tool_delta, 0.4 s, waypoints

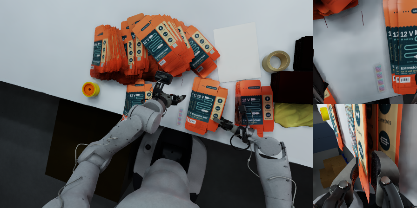R 176 807 -102, -80 45 39, 42 89 -16, 16. L -46 686 43, 33 84 44, 93 -20 -32, 120. Camera 859, -18 98 -2, 98 18 0

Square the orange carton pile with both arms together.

R500506474499500500498 L489521526499499500472
